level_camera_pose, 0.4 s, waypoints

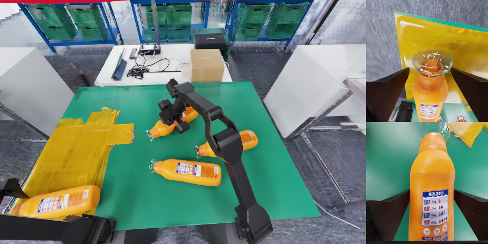R -69 597 429, -38 93 -1, -60 -23 76, 79. L -583 602 48, 20 98 3, -20 1 98, 86. Camera 641, 0 80 59, 100 0 0
R483649357462593499440477576079 L354650262520598503480501598086

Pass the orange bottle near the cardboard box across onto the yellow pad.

R484640355462593500441476577038 L354639262520598503480501598086
